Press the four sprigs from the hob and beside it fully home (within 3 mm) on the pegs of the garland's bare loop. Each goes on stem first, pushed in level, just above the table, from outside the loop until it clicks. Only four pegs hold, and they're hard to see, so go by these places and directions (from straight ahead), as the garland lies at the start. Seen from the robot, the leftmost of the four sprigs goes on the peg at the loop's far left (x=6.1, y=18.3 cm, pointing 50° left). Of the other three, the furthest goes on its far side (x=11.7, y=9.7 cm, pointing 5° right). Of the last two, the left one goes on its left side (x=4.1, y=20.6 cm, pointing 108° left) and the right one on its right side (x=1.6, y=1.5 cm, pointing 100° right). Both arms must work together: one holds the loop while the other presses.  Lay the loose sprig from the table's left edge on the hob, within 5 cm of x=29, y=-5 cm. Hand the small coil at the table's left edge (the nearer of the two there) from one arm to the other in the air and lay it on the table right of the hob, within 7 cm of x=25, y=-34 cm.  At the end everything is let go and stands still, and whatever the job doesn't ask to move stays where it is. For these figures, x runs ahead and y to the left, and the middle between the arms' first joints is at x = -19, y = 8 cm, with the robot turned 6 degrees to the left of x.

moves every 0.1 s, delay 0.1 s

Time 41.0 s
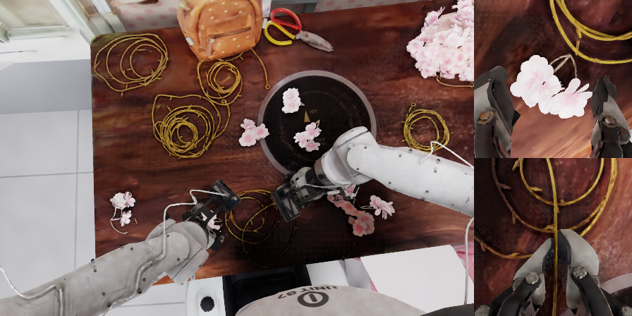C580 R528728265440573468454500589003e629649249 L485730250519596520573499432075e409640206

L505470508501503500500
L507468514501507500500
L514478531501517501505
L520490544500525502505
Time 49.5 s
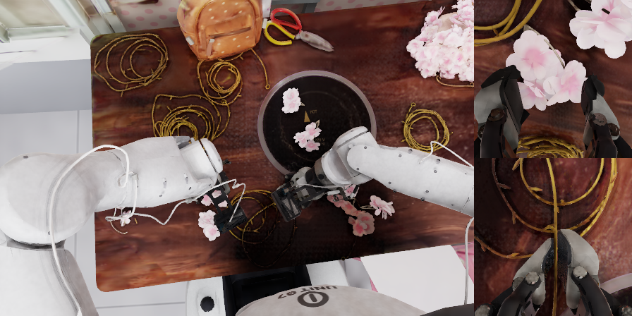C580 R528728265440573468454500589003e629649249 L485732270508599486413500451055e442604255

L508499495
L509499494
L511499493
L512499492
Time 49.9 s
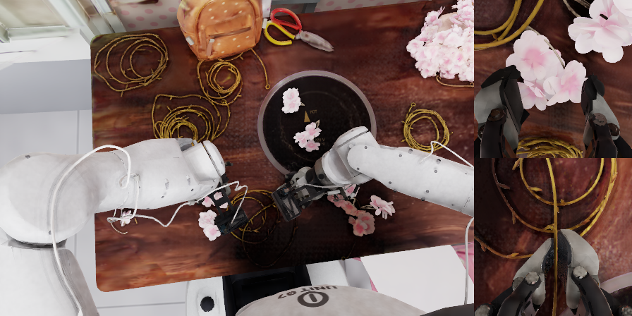C580 R528728265440574468454501589003e629649249 L486732269507599487413499451055e443604255

L513499492
L513499493
L508499496
L507499497
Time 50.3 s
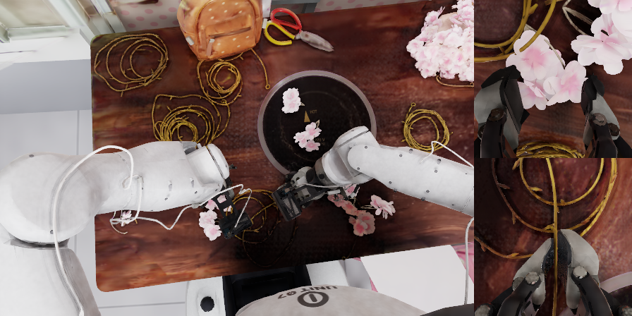C580 R529728265440574468454501589003e629649249 L488732267507599486413499451055e443604255

L507499498
L505499499
L504499499
L504499499
L504499499
L504499499
L504499499
L503500499499500499518
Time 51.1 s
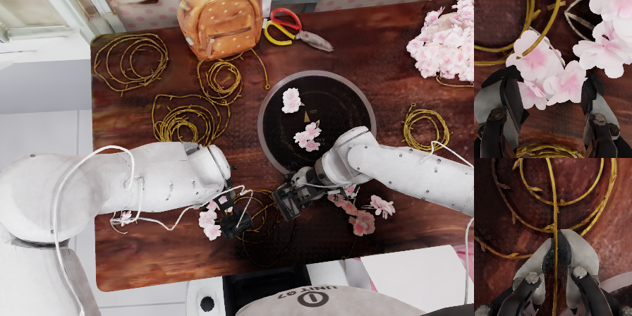C580 R529728265440574468454501589003e629649249 L489732267507599486413500451055e443604255

L501500500499500499518
R500500500500500500525 L501500500500500500514
R501501500500500500525e501490508 L498501501
R501501501500500500518e500488510 L498489500
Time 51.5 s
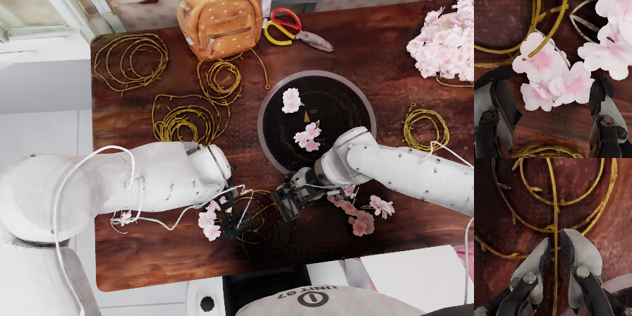C580 R528728264440573468454501589016e629649249 L489732267508599486413500451070e443604255

R503500503 L499477500
R501488503 L501467503501498499500
R501477500 L503465504501495499500
R501474516503502495506 L506476501499485496484
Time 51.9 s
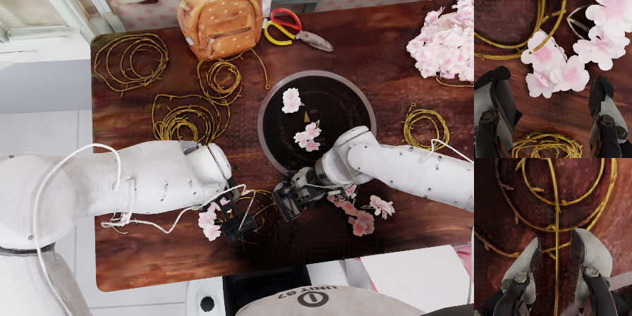C580 R529725264440574468454501589026e629646252 L490724265509598485414500449070e440599254

R503477532504504490506e496476521 L509488501499476493484
R504485551506507485515e483475530 L509496498498472493476
R506495562508508480512 L511499493496473492484
R507498567509508478518 L513500493497473492480
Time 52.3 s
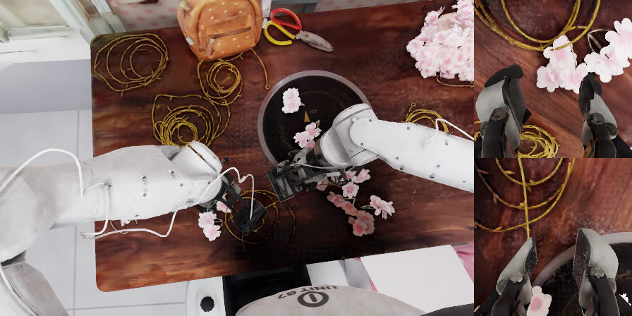C580 R531718279453585476461504592039e626639259 L495719265523596488437506422047e432599250

R505497567508508478512 L512500494498472492487
R506498567508509478518 L513500492499473491493e475519482
R507498568509510478512 L512500492501473492500e474522480
R508497568509510478518 L514500490501473491500
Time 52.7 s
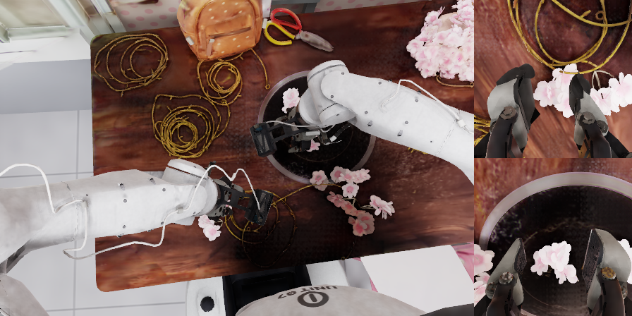C580 R534718305480598490473505596061e608634270 L500719263538593500475511404031e423605244

R508496569509509478512 L515499489501473491500
R506496553507507483511 L513500490502473492500
R505495538506506488506 L514500490503473492500
R505495523504503494500 L514501489504473493500
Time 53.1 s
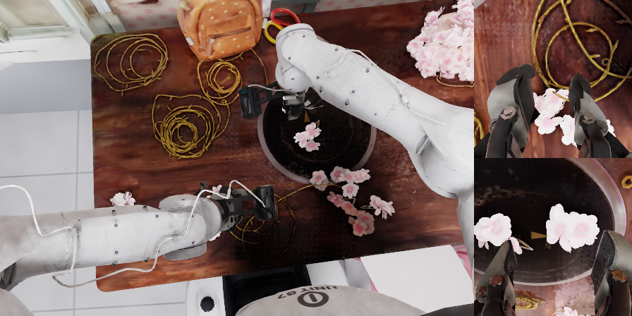C580 R536719326506600498484503599078e586632274 L505718261545587522518516403031e417614237

R503494513503501498500 L514501488504473493500e500538487
R503494509503501499500 L515501487505474493500e505543487
R503494509503501499500e498487504 L516501487505473494500
R503494509503501499500e498486504 L514502488503481495500
